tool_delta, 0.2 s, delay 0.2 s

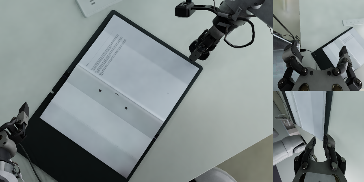R 161 886 275, -52 70 -49, 40 71 59, 26. L -297 693 85, -29 58 76, 93 -3 37, 121. Camera 929, 0 98 19, 100 0 0

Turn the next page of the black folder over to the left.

R496497516500500500499
